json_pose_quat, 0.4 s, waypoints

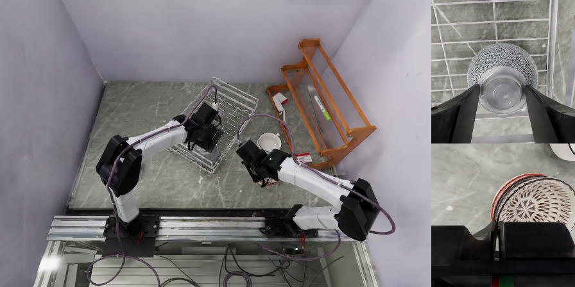R 191 -175 98, 47 -3 -88, 42 -87 25, 4. L 318 31 111, 42 -32 -85, -59 -81 1, 60. Camera -189 29 957, 52 -4 -86, 0 -100 4
{"right": {"position": [0.191, -0.175, 0.098], "rotation": [0.073, 0.940, 0.242, 0.229], "gripper": 0.004}, "left": {"position": [0.318, 0.031, 0.111], "rotation": [0.089, 0.914, -0.298, 0.259], "gripper": 0.060}}

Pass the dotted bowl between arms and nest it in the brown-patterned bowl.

{"right": {"position": [0.192, -0.174, 0.097], "rotation": [0.069, 0.940, 0.241, 0.230], "gripper": 0.017}, "left": {"position": [0.318, 0.032, 0.110], "rotation": [0.085, 0.915, -0.296, 0.259], "gripper": 0.020}}
